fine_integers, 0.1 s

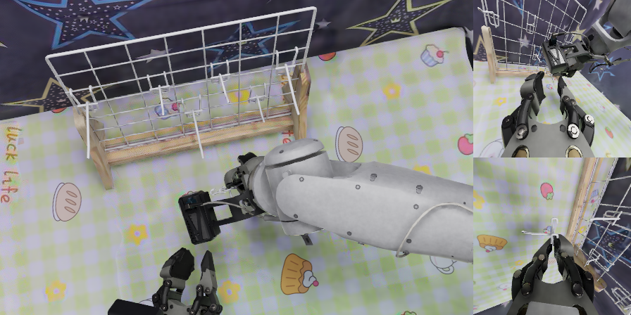R 493 -1 121, 32 26 -91, 91 20 37, 3. L 375 78 182, 95 -30 9, -31 -88 36, 23. Camera 221 43 1044, 32 -4 -95, -13 -99 0
49349,-82,12115,18300,23549,6227,289,37531,7837,18240,18359,604,19001,2343

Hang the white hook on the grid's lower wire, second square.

48273,522,13663,20199,22773,7181,0,37630,8039,18206,17707,734,19305,2320
